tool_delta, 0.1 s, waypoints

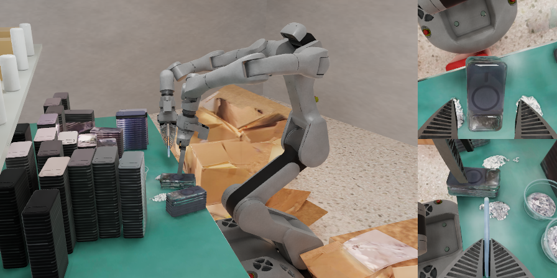R -191 739 1928, 4 87 -50, -100 0 -8, 7. L -123 762 1731, -17 99 0, 1 0 -100, 96. Camera 855, 0 34 94, 100 0 0

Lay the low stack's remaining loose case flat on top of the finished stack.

R501500501500500500493 L496499500500499499501
